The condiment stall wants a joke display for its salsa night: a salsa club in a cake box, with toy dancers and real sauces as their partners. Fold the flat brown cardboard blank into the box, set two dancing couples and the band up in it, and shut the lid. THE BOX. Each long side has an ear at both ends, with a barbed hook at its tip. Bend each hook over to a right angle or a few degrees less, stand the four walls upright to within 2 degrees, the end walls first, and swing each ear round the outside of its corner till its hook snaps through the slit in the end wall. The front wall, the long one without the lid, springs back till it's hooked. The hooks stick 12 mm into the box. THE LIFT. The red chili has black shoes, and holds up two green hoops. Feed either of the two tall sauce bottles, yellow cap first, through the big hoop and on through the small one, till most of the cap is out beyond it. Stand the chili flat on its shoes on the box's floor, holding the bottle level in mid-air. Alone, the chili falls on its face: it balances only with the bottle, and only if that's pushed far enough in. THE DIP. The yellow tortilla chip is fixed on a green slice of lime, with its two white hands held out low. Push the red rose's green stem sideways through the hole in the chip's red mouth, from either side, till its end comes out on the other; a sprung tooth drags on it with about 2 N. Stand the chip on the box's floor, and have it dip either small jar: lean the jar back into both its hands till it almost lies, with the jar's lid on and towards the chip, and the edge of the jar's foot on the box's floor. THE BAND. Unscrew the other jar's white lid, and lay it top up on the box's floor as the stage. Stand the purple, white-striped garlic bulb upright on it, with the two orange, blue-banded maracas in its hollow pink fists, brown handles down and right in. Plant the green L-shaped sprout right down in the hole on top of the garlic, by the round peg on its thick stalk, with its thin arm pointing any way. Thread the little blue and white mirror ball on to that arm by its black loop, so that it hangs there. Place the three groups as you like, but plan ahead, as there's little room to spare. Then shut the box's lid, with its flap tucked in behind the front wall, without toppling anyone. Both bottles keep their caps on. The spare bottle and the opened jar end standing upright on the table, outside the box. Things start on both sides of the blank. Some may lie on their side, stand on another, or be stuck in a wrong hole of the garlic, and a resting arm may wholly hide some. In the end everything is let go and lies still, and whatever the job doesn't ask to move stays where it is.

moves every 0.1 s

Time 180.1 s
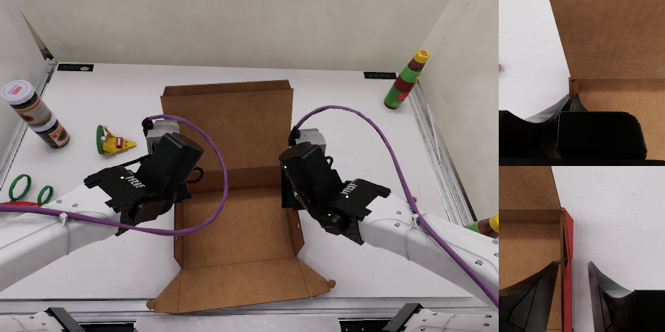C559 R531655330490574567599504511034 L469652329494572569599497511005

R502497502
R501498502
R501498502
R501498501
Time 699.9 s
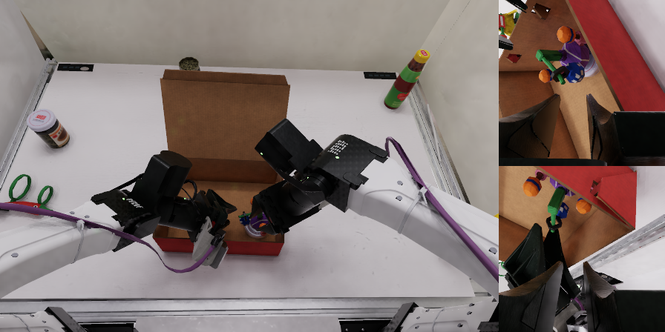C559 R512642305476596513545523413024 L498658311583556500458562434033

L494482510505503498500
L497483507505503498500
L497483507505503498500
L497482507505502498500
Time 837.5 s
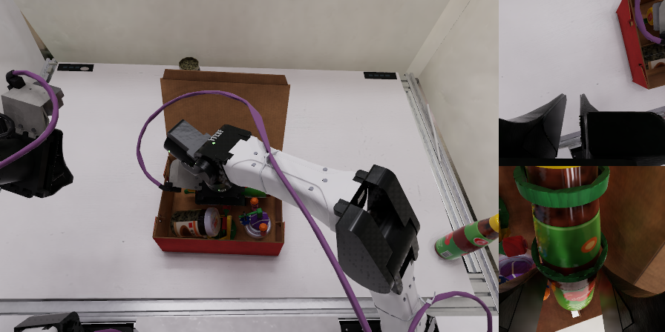C559 R500660331503595530504470595052 L431617314520577560595499470019

R496503502
R496503502
R496503502
R496503502
R497503502
R497502502
R499500502
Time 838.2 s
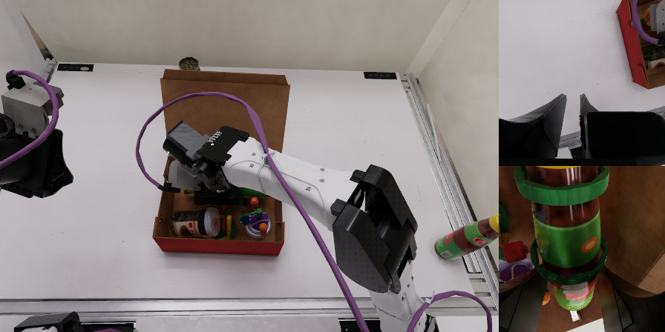C559 R499661331502595531504469595052 L431617314520577560595499470019

hold
hold
R499500501
hold
R499501501
R499502501
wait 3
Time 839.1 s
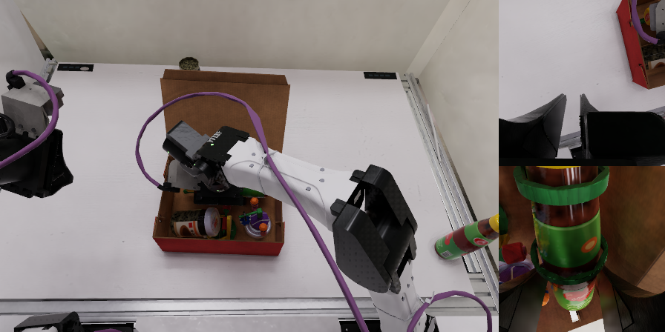C559 R499661332502595531504469595052 L431617314520577560595499470019

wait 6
R500501500
R501501500
R501500500
R501500501
R501500501500501500514
R501499501500501500505
R501499501500500500512
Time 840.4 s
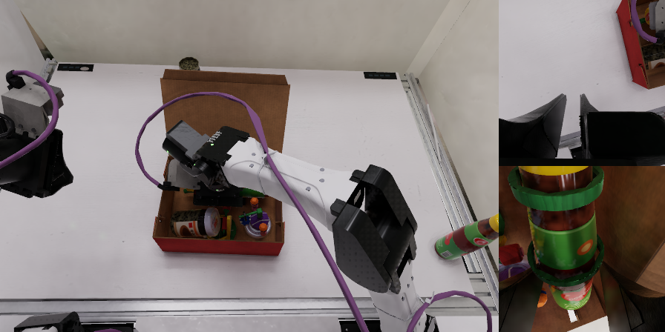C559 R499661332502594533504467594059 L431617314520577560595499470019

hold
R501500498
R501501496
R501501495
R502501496
R502501496
R502501496
R501501496
R502501496
R502501496
R501501495
R501501495
R501501495
R502501496
R502501496
R502501496
R501501495
R501501495
R501501495
R502501496
R502501496
R502501496
R501501495
R501501495
R501501495
R501501496
R501501496
R501501496
R500501496
R500501496
R500501496
R500501496
R500498495
R500496493
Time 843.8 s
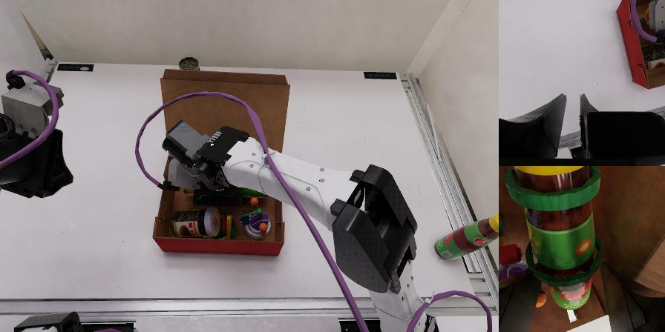C559 R499661333503594533504467594063 L431617314520577560595499470019

R499493493
R499491494
R498488495
R497485495
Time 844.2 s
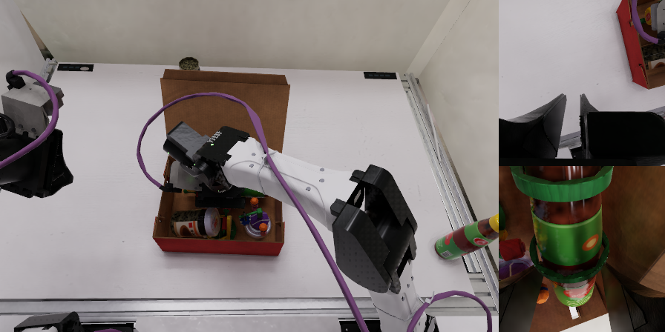C559 R500661331505595531503469595063 L431617314520577560595499470019

R495483496
R494481496501500503500
R494479496501500503500
R495478495501500503500
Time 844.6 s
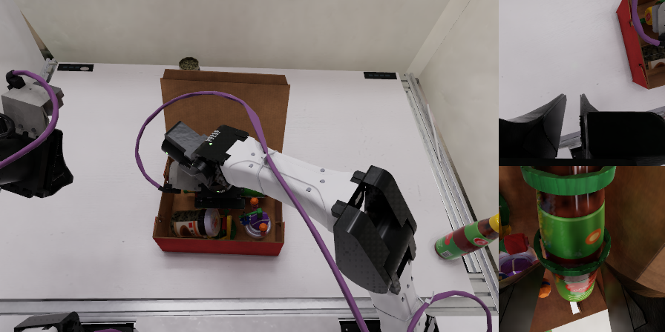C559 R500660330505595531503469595063 L431617314520577560595499470019

R495472494501501504500
R496467492501501504500
R496460490501501504500
R497455488502500504500
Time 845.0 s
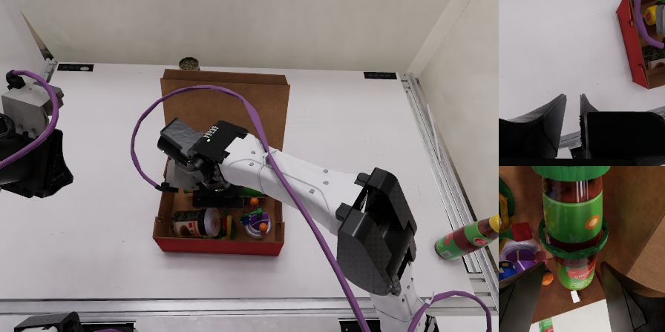C559 R499655329505595530503470595063 L431617314520577560595499470019

R498456488501500504500
R499460488501501503500
R500469491501501503500
R501478493
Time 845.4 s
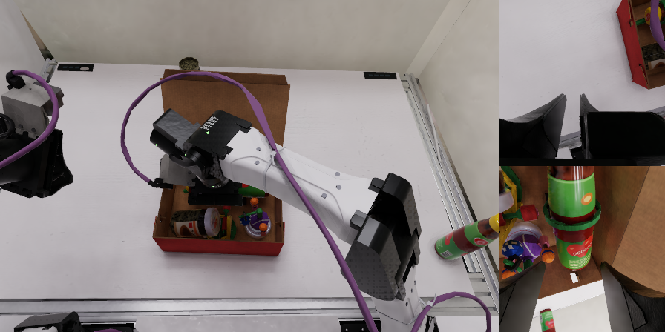C559 R499647327504595531503469595063 L431617314520577560595499470019

R501485495
R500486496
R499486497501501503500
R499486497501501503500
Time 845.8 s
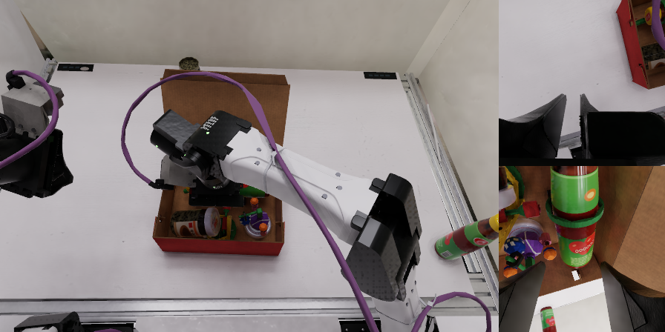C559 R499647326505595530503470595063 L431617314520577560595499470019

R499486498501501503500
R498485498502500503500
R498485498502500504500
R497485499502500504500
R497486499502500504500
R497486499502500504500
R497486499502500504500
R497486499502500504500
R498486499502500504500
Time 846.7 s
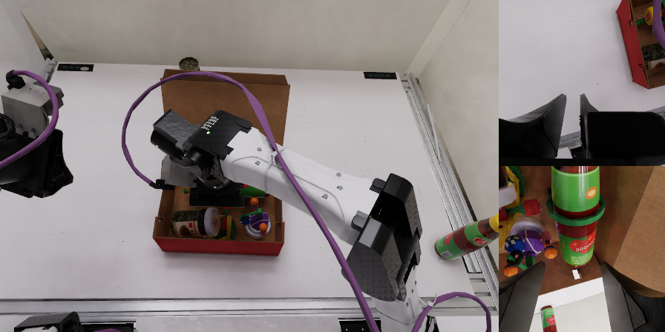C559 R500647326505595530503470595063 L431617314520577560595499470019

R497486499502500503500
R498489499
R498494499
R499496499
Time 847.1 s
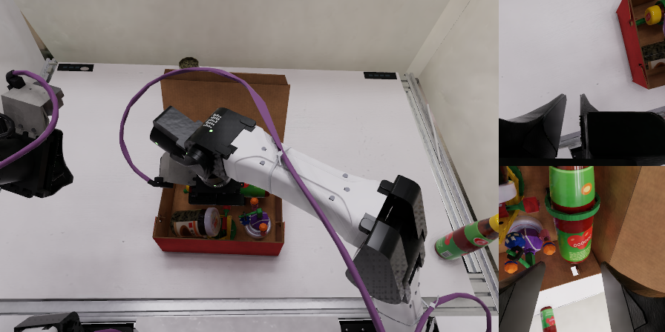C559 R499644326503595531503469595063 L431617314520577560595499470019

R499496499
R499496499
R499496499
R499496499
R499496499
R499496499
R499497500
R500498500
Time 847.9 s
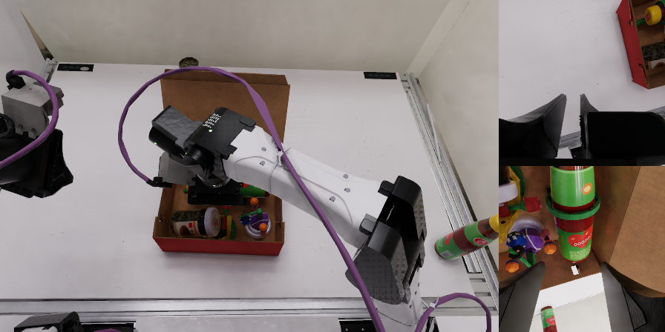C559 R499644326503595531503468595063 L431617314520577560595499470019

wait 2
R504485500500500504500
R507472500499500506500
R514465504499498513492 L515502497500504501500
R517464509498496519492 L529505493500508502500
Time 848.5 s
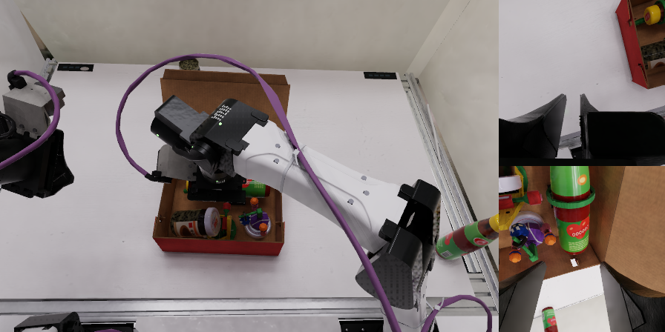C559 R500636325495595532506469595059 L432618314521578559594499467019

R519476511498496517493 L531505493500508503500
R517486513497495516500 L532508490501508503492
R508496512497493514500 L530509490503506504492
R506501512495491515500 L535512488503508505494
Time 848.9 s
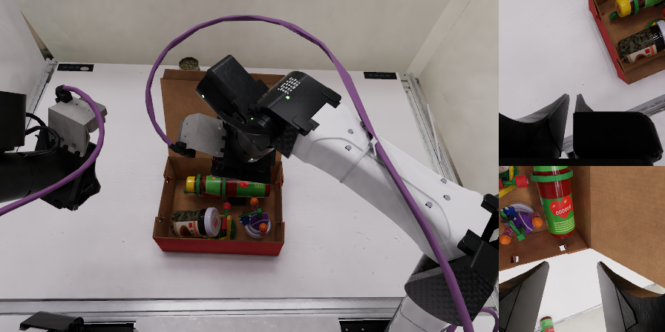C559 R507626328479593532511470595055 L444621309527578556589502454012

R504503511496493512500 L525507492503505504500
R505496513498493514492 L522508492505504504500
R504492513499492516492 L522513490507505504500
R507490513498491517494 L528518484508509505500
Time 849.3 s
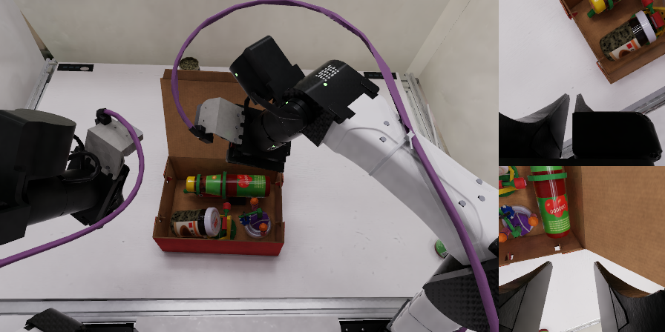C559 R510622331467590529512474596047 L454625304531578554582507443012

R510487516498492519500 L531519482510510504495
R509485516498491520500 L528519486512508504495
R506486514498490520500 L525520488513507504500
R505486514497489520491 L525520489514506504500
